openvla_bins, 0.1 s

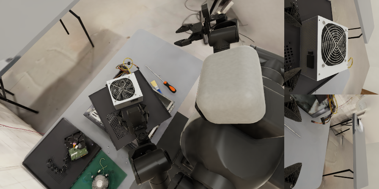R 188 -335 915, -86 8 51, 20 -85 48, 92. L -62 62 796, -28 -52 81, 94 -32 12, 92. Camera 985, 0 -35 -93

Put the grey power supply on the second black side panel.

125 130 129 118 121 134 255 126 126 129 128 128 128 255
